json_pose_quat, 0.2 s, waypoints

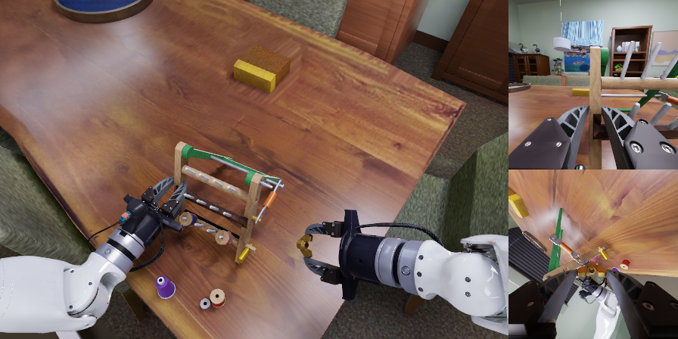R 378 -10 180, 22 75 -62, -81 -21 -55, 44. L 453 300 148, 97 -22 2, -22 -97 0, 16. Camera 84 6 804, 56 18 -81, 30 -95 0
{"right": {"position": [0.378, -0.010, 0.180], "rotation": [0.421, -0.771, 0.466, 0.111], "gripper": 0.044}, "left": {"position": [0.453, 0.300, 0.148], "rotation": [0.081, 0.696, -0.078, 0.710], "gripper": 0.016}}

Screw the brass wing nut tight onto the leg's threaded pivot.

{"right": {"position": [0.388, -0.004, 0.196], "rotation": [0.488, -0.746, 0.435, 0.129], "gripper": 0.000}, "left": {"rotation": [0.081, 0.695, -0.078, 0.710], "gripper": 0.000}}
